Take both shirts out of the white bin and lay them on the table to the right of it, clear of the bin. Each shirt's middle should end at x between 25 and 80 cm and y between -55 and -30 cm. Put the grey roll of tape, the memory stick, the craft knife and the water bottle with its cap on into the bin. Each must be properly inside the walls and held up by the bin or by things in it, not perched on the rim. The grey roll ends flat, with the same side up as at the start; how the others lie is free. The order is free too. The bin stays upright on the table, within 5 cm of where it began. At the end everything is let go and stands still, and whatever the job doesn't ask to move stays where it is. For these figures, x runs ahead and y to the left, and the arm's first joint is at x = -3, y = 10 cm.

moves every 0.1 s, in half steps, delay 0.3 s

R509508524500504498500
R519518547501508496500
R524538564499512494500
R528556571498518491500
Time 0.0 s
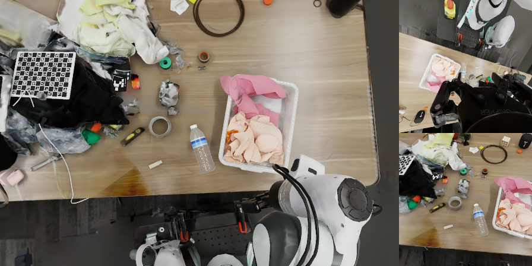C585 R537720229472596493412472462087e536656118

R529572569498520489500
R528580563498520489500
R526586552498520489500
R526590544498520489500
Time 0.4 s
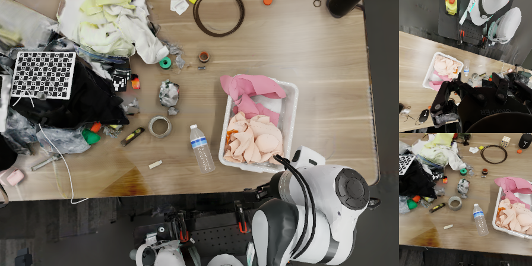C585 R540726238475597496409475468087e536653123

R526590540499518487500
R527590538499518487500
R527590538500518488500
R527590538500518488500
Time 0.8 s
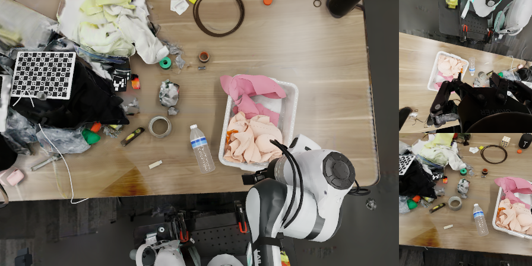C585 R542739245478597497406478475087e535651132

R527592538500518488500
R527592538499518487500
R527592538499518487500
R526592540498518489500
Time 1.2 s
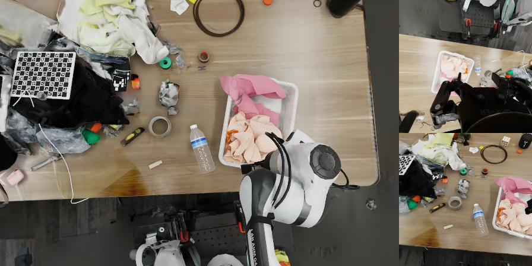C585 R544752250482598498403482483087e534649140

R526592542500518490500
R524592542500518490500
R520592543500520490500
R518592542500520492500
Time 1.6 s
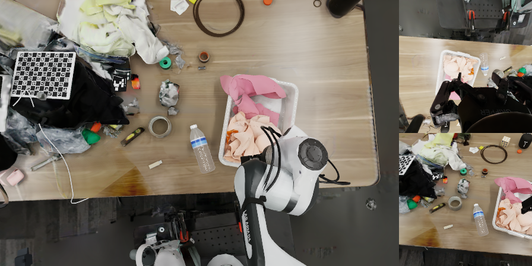C585 R547765255487599499401487490087e533648151

R515592546502520492500
R513592548501520494500
R510592549502518492500
R512590551500518492500
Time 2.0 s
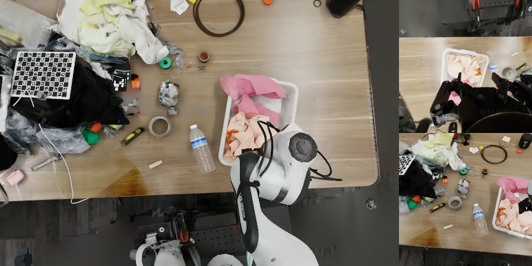C585 R550778260492600499400492498087e532649163

R510586553500518492500
R510576551499516494500
R509566547501514494500
R504544538501510496500
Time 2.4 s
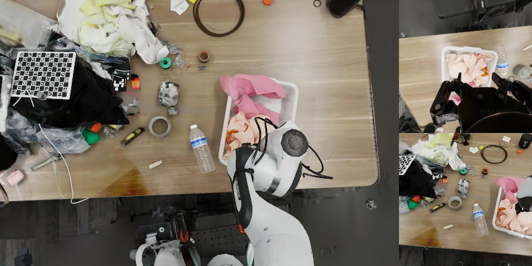C585 R552791264496600500400496505087e530652176

R503536533503510496500
R502528531502510498500
R500524529502510498500
R501524527502508498500
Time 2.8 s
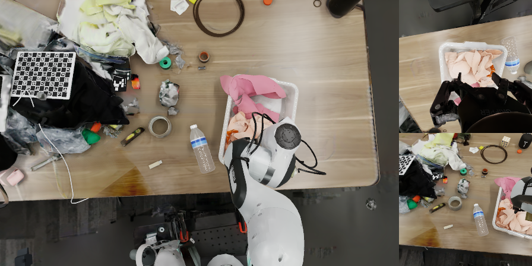C585 R553800267498600499400498510087e529656185

R501522525502508498500
R499522524502508498500
R499522524502508498500
R499520524502506498500
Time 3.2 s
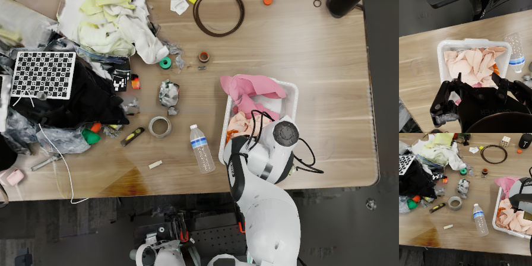C585 R554803269499600499401499512087e528658189

R498514522504506499500
R498510520504506499500
R497504516
R497502514
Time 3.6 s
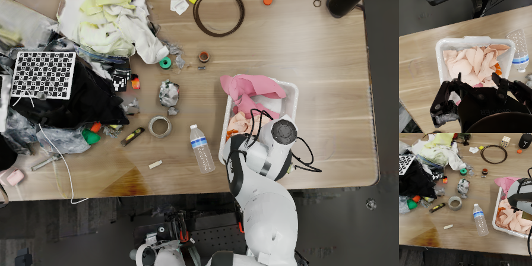C585 R554806270500600499401500513087e528659192

R495500513
R495500513
R496500511
R496502509
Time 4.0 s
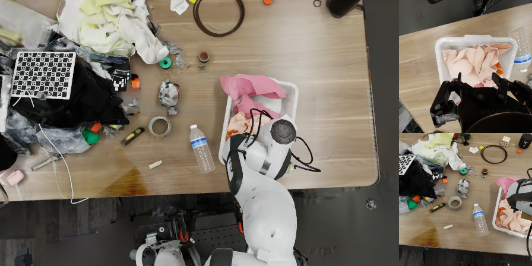C585 R554806271500600499401501514087e528660193

R499502506
hold
hold
hold
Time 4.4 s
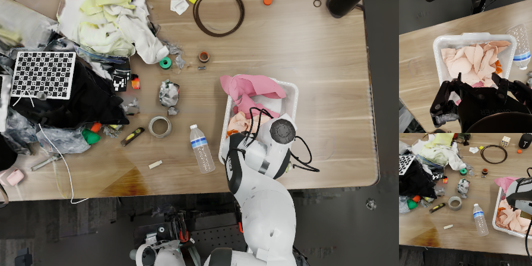C585 R554806272500600501401500516087e527660193

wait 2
R499520496
R498542491500498502500
R496564491
R498580489
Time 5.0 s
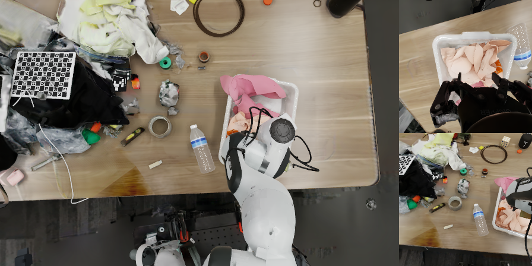C585 R554807273500600501401500516087e527660194

R504562491
R507558493
R508548500
R507544504
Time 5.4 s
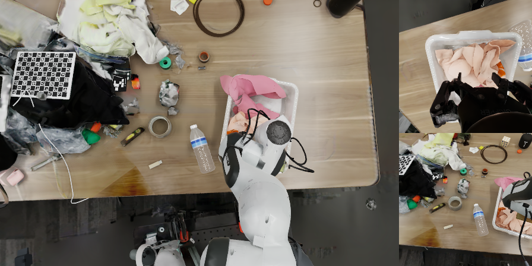C585 R552816271500600500402500517087e527664199

R507532504
R506530501
R507534495
R507538493
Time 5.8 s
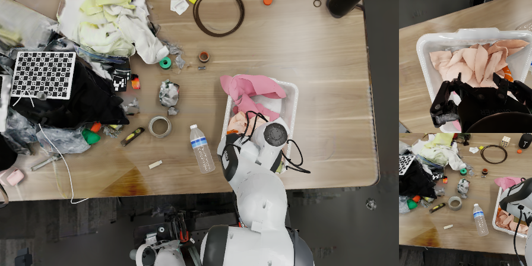C585 R552821272500600500402500517087e527667203

R508544491
R510548492496494499500
R510552492496496499500
R510554490496496497500
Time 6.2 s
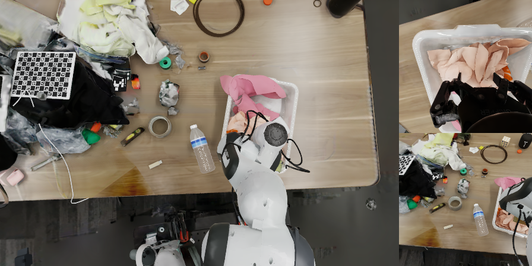C585 R552822272499600502401499517087e528668204

R510552490496496497500
R513548488496496497500
R513544488496496499500
R513544488496496499500
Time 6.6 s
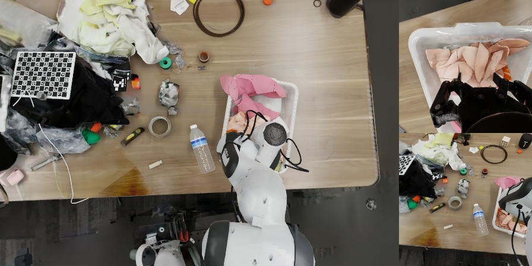C585 R552824273499600502401499517087e528669205

R513544488496496499500
R513544488496496497500
R513544488496496497500
R513544488496496497500
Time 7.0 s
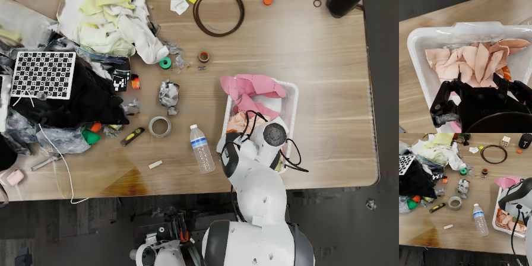C585 R552824273499600502401499517087e528669205

R513544488496496497460
R513544488496496497460
R513542486496496497460e505526526
R514548480495496497460
R518550473493496496460e505526527
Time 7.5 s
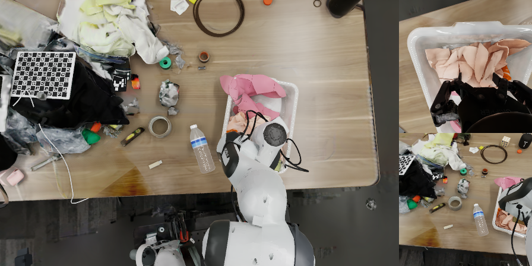C585 R551823274499600503401499517075e528669205

R519554467490496498460
R519556459488496498460e504528529
R519558457488498498460
R519558457488498498460
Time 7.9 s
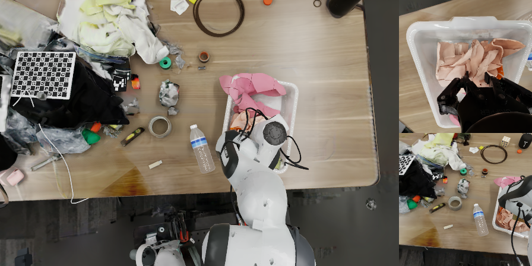C585 R550820276499600505401498516040e528668204

R519558457488498498460
R519558457488498498490
R521558457488498498490
R519558457488498498490
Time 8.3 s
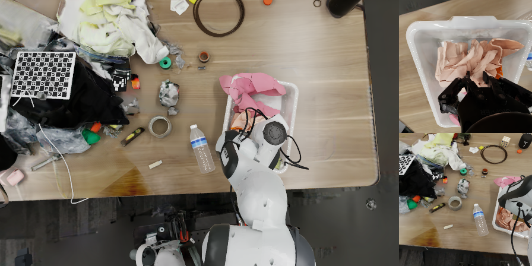C585 R550820276499600505401498516040e528668204

R521558457488498498490
R521558457488498498490
R521558457488498498490
R521558457488498498490
R521558457488498498490
R521558457488498498490
R521558457488498498490
R521558457488498498490
R521558457488498498490
R521558457488498498490
R521558457488498498490
R521558457488498498490
R521558459488498498490
R521558459488498498490
R521558459488498498490
R521558459488498498490
R521526459488498498490
R521492459488498498490
R521454457488498498490
R521418459488496498490
R515378464492498498490
R508346471
R504326470498502502490
R505320464
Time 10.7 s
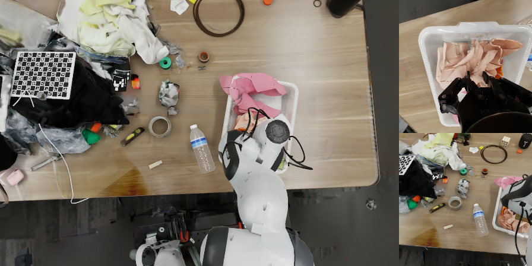C585 R554815275501600501401501516040e527664199

R518322461498504502490
R529330457496506501490
R550358457496506501490
R566384458496506501490
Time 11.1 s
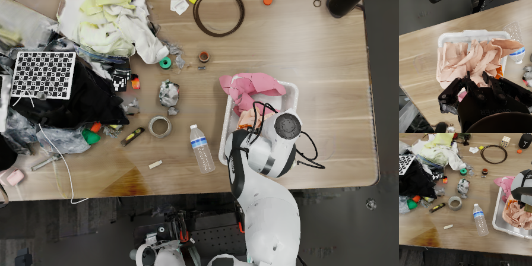C585 R556791275501600502402500517040e528656185

R581420462
R593448464495504497490
R599470465495500497490
R603482466495498497490
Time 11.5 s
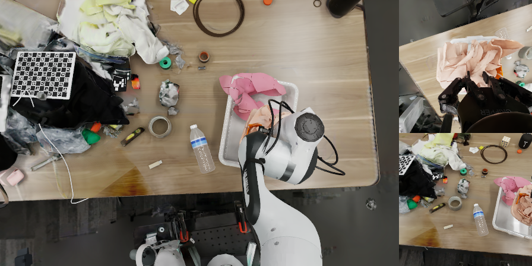C585 R563773272499600503402498522040e532651172

R605490468495498497490
R606494471494498499490
R604498472492496498490
R603498476494496501490
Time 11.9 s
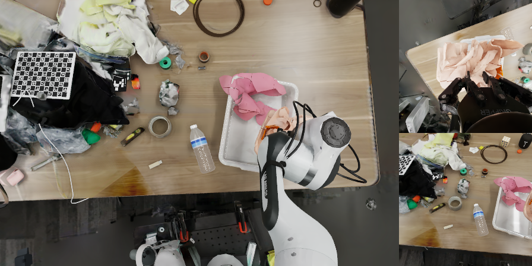C585 R577769269500600503403499525040e534651170

R601500478494498501490
R600500480
R600500480493498503490
R598500479495498503490
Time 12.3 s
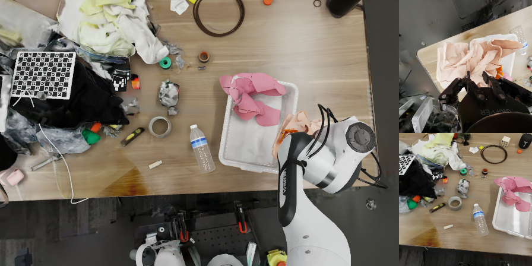C585 R591769267501600503404500527040e536652173

R600506480495500503490
R600512480
R596524481
R593532482495498503490
